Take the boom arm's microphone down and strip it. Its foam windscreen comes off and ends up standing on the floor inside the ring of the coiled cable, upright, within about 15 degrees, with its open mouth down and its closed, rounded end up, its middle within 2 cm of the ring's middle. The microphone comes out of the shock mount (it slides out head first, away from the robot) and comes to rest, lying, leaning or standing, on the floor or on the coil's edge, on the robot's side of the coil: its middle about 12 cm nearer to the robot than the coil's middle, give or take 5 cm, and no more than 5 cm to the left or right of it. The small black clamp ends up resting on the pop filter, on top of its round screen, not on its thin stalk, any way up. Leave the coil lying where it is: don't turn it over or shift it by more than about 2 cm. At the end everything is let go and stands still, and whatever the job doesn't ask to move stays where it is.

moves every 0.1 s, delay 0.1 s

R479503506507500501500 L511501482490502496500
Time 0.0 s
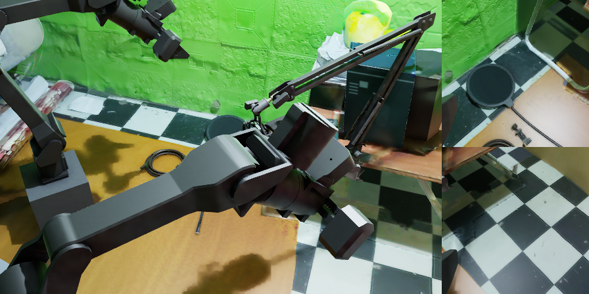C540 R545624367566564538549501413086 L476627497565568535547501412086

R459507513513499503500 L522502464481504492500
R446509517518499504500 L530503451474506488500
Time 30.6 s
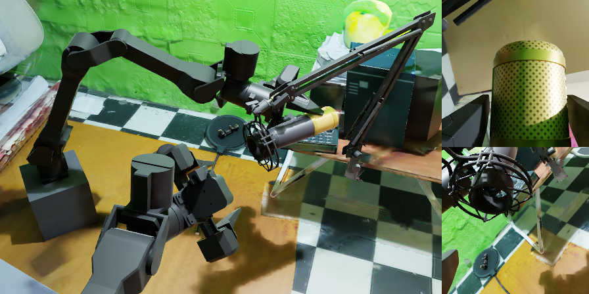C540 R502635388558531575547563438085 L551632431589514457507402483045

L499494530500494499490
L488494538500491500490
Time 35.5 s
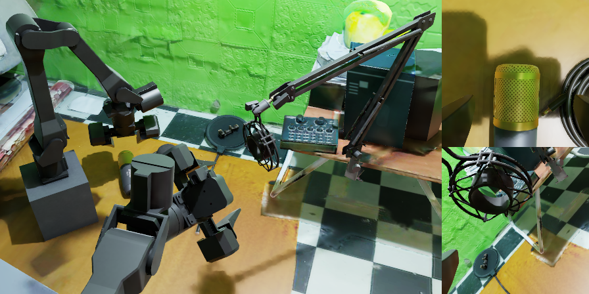C540 R502635388558531575547563438085 L433701500486592536596504528067

L524447492501500500509
L525448491500500500513
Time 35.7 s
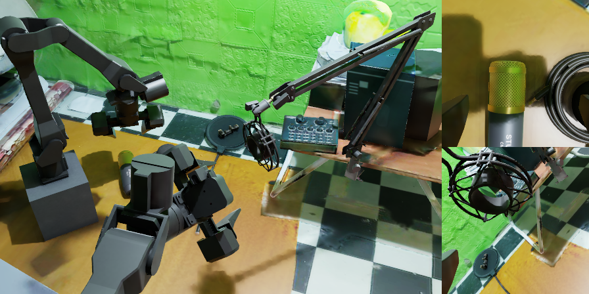C540 R502635388558531575547563438085 L438690499485592537596504528078

L523452490500500500507
L517465493500500500506
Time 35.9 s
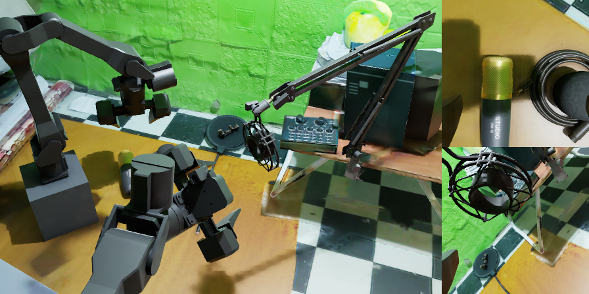C540 R502635388558531575547563438085 L443681497485592537596504528086

L511476495
L505489499
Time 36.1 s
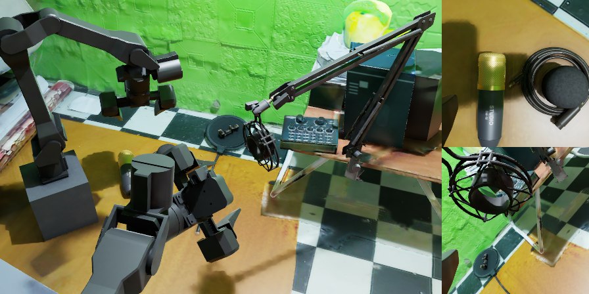C540 R502635388558531575547563438085 L446676496485592537596504528086

L502496500
hold
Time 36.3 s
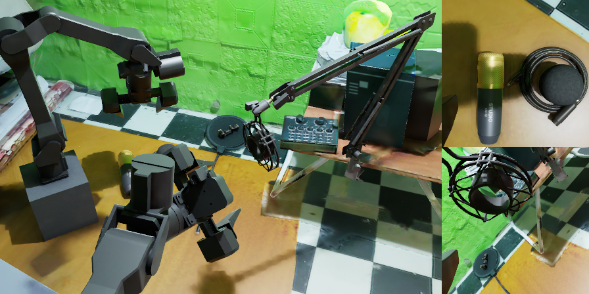C540 R502635388558531575547563438085 L446675496485592537596504528086

hold
hold
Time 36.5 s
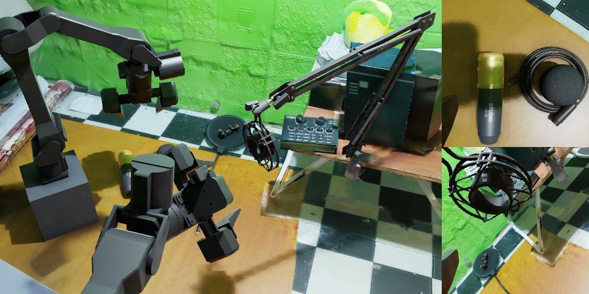C540 R502635388558531575547563438085 L446675496485592537596504528086

hold
hold
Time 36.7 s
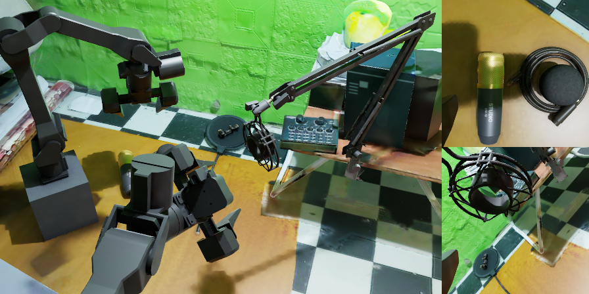C540 R502635388558531575547563438085 L446675496485592537596504528086

hold
hold
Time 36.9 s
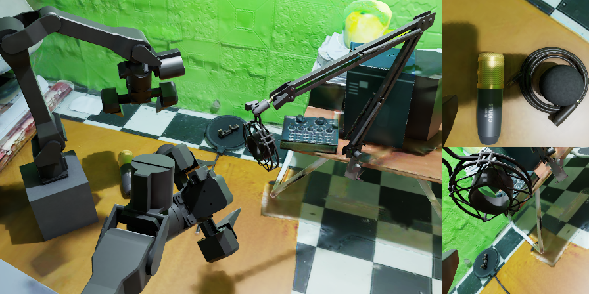C540 R502635388558531575547563438085 L446675496485592537596504528086

hold
hold
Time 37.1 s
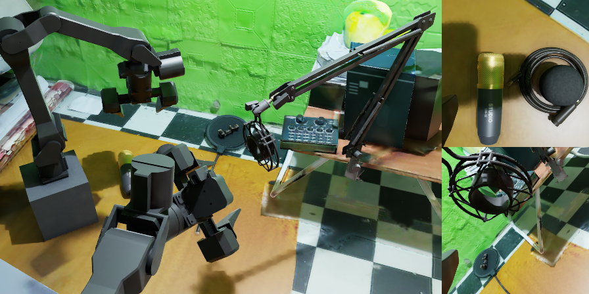C540 R502635388558531575547563438085 L446674496485592537596504528086

hold
hold
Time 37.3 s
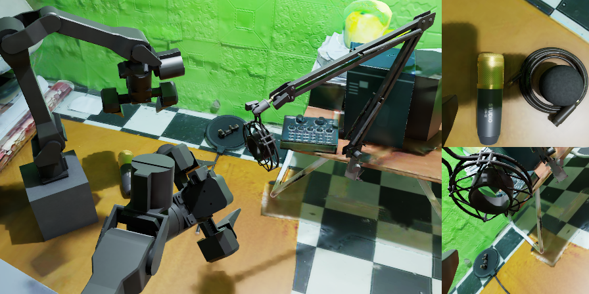C540 R502635388558531575547563438085 L446674496485592537596504528086

hold
hold
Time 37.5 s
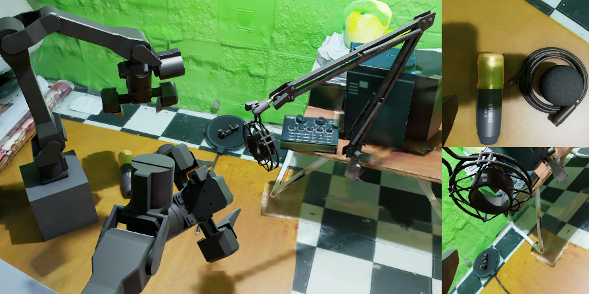C540 R502635388558531575547563438085 L446674496485592537596504528086

done
